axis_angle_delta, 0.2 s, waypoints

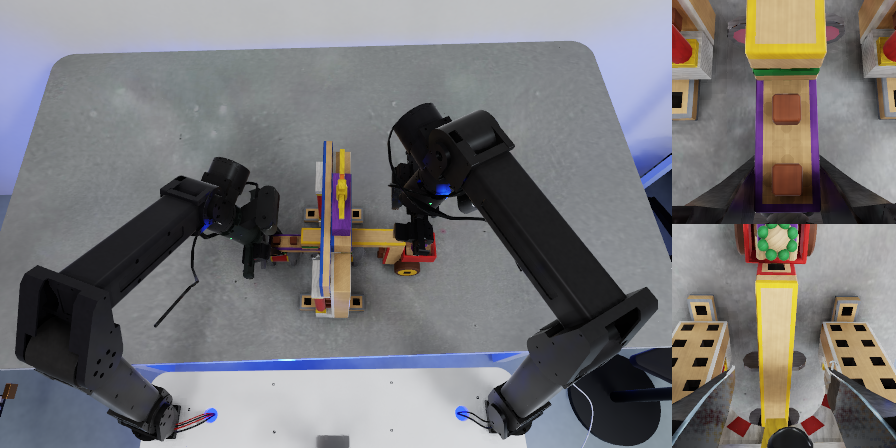R 301 -111 197, 1 26 -97, -100 3 0, 52. L 308 103 72, -1 -52 -85, -100 2 -1, 31. Camera 5 -8 847, 41 0 -91, -1 -100 0

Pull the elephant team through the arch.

right position: 0.0 0.0 0.0; rotation: -0.06 -0.91 -0.40 0.1; gripper: 5.1
left position: -0.1 1.0 0.1; rotation: 0.91 0.19 -0.36 0.6; gripper: 0.0
